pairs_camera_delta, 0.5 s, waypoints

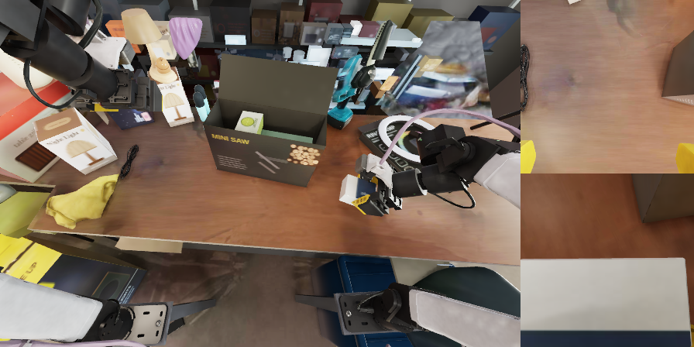R 258 49 479, -57 25 79, 37 -77 51, 60. L -272 -146 389, -5 5 100, 100 -1 5, 80. Camera 562, 2 -55 -84

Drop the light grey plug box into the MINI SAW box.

R: position x=-53 y=-131 z=-82 rotation rx=+4.9 ry=-6.9 rz=+0.7 grip=-3 | L: grip=+1
